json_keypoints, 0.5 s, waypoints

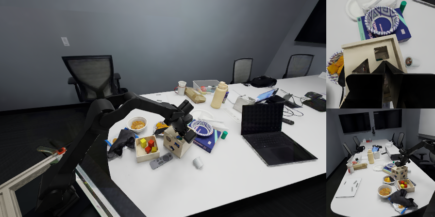R 532 -186 145, 49 -16 -86, -33 -94 -1, 0. Camera 88 -341 643, 67 46 -59, 59 -81 3
{"arm": {"points": [473.2, -166.2, 247.5, 534.9, -176.3, 144.6, 528.3, -195.2, 144.5]}}

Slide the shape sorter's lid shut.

{"arm": {"points": [447.2, -158.4, 296.7, 508.4, -158.3, 191.6, 495.2, -196.3, 191.5]}}
